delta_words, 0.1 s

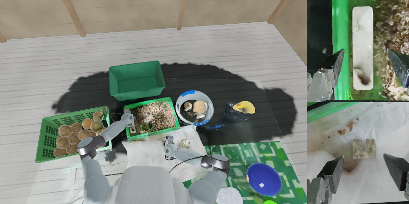R 136 1415 343, 4 91 42, 99 1 -11, 59. L -232 1340 546, -8 93 36, 98 0 22, 61. Camera 1469, 0 88 48, 100 0 0

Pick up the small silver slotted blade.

R down 4 away 2 tipaway 0 close 1 L right 0 tipaway 0
